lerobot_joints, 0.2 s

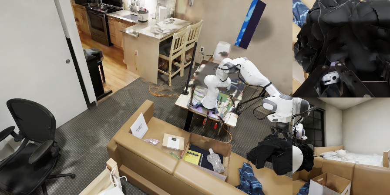R joints 20 17 32 -104 -10 142 86, 464 561 617, 24 34 -91, 43 81 41, 52. Camera 1578 46 1680, -65 -36 -66, -48 87 0
{"j1.pos": 20.1, "j2.pos": 16.7, "j3.pos": 32.4, "j4.pos": -103.6, "j5.pos": -9.8, "j6.pos": 142.1, "j7.pos": 85.6, "grip.pos": 59}

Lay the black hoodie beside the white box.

{"j1.pos": 22.6, "j2.pos": 22.1, "j3.pos": 30.6, "j4.pos": -101.1, "j5.pos": -13.2, "j6.pos": 146.0, "j7.pos": 88.5, "grip.pos": 14}
